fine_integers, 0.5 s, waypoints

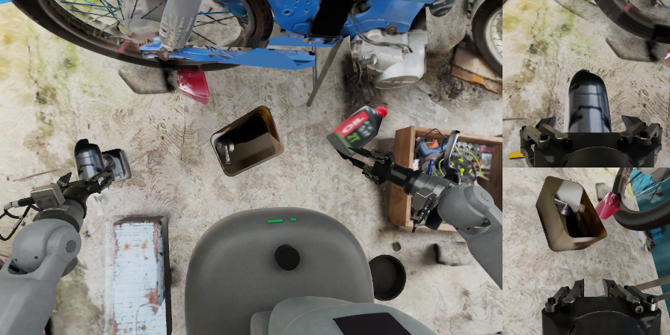R 379 -192 243, 46 58 -67, 81 2 58, 27. L 333 524 208, 50 11 -86, 22 -97 0, 97. Camera 298 201 1021, 5 -13 -99, 0 -99 13
37917,-19176,24297,17936,22402,12730,2695,33258,52373,20760,-29566,-3358,-8127,9660

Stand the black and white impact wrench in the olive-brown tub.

37911,-19173,24296,17930,22414,12728,2788,33888,52817,18764,-29592,-3349,-7967,4359
